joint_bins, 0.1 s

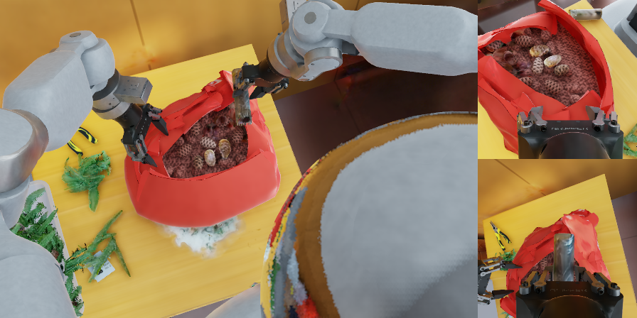R joints -3 48 -65 85 143 -21 39, 523 -116 259, 23 33 -92, -23 -89 -38, 35. L joints -1 -78 90 -36 -28 -18 59, 508 71 166, -24 -27 -93, -81 58 4, 73. Camera 10 80 1289, 35 -13 -93, -34 -94 0

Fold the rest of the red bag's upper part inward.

128 128 128 128 128 128 128 0 132 124 123 137 132 124 133 182
